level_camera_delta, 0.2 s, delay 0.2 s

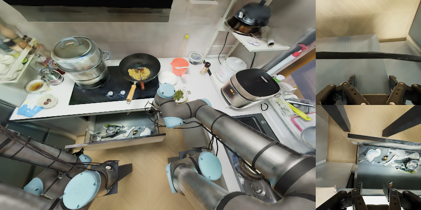R 16 670 285, -16 98 7, -96 -14 -23, 50. L -556 892 60, -4 78 62, -100 -1 -6, 78. Camera 773, 6 89 46, 100 -7 0

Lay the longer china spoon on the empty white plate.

R490517495498506501499 L505499500500501499499
